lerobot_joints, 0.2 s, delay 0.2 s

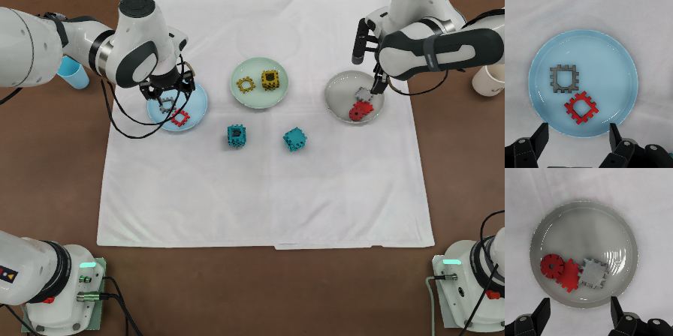R joints 3 16 19 -126 -9 140 -46, 508 -317 112, -1 0 -100, 97 -25 0, 70. L joints -22 14 -9 -130 4 143 -46, 465 259 110, 0 1 -100, 22 -98 -1, 72. Camera -86 26 1031, 34 1 -94, -1 -100 -2
{"right_j1.pos": 3.4, "right_j2.pos": 15.8, "right_j3.pos": 18.7, "right_j4.pos": -126.2, "right_j5.pos": -9.0, "right_j6.pos": 140.4, "right_j7.pos": -45.9, "right_grip.pos": 79, "left_j1.pos": -22.3, "left_j2.pos": 14.4, "left_j3.pos": -8.7, "left_j4.pos": -129.6, "left_j5.pos": 4.3, "left_j6.pos": 143.4, "left_j7.pos": -46.4, "left_grip.pos": 81}

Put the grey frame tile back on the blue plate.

{"right_j1.pos": 3.4, "right_j2.pos": 15.8, "right_j3.pos": 18.7, "right_j4.pos": -126.2, "right_j5.pos": -9.0, "right_j6.pos": 140.4, "right_j7.pos": -45.9, "right_grip.pos": 78, "left_j1.pos": -22.0, "left_j2.pos": 13.8, "left_j3.pos": -9.2, "left_j4.pos": -130.0, "left_j5.pos": 3.9, "left_j6.pos": 143.2, "left_j7.pos": -46.3, "left_grip.pos": 81}
